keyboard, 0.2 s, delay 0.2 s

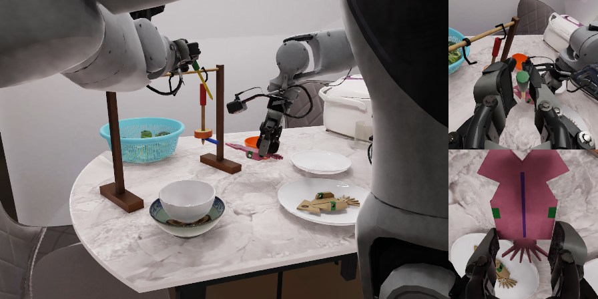R 103 314 900, -29 95 -12, 24 20 95, 60. L -72 62 796, 29 8 95, 90 -35 -25, 13. Camera 407, 0 32 95, 100 0 0

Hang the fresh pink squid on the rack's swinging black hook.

R> a11 r11 s9 k3 e6 j4 x16 L> x13
